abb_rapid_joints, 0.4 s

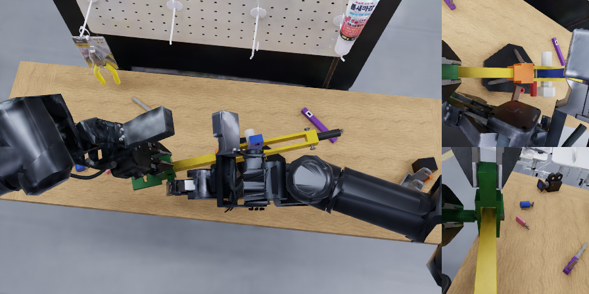R joints -75 -33 90 -105 -146 24 -34, 369 109 300, 4 72 -69, 25 -68 -69, 15. L joints -70 60 -60 -127 65 71 -23, 409 136 349, 19 -48 -85, -94 -33 -3, 16. Camera 136 -7 1164, 36 4 -93, 11 -99 0
T_ROB_R: MoveAbsJ [-74.9,-33.3,89.5,-104.9,-145.9,23.9,-34.3], vmax, fine, tool0;
T_ROB_R: g_MoveTo 15.0;
T_ROB_L: MoveAbsJ [-70.2,59.6,-60.4,-126.9,64.6,71.1,-22.7], vmax, fine, tool0;
T_ROB_L: g_MoveTo 16.1;

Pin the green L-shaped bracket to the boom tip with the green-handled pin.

T_ROB_R: MoveAbsJ [-75.1,-32.7,89.5,-103.9,-146.1,24.3,-34.1], vmax, fine, tool0;
T_ROB_R: g_MoveTo 0.0;
T_ROB_L: MoveAbsJ [-70.2,59.6,-60.4,-126.9,64.6,71.2,-22.7], vmax, fine, tool0;
T_ROB_L: g_MoveTo 0.0;
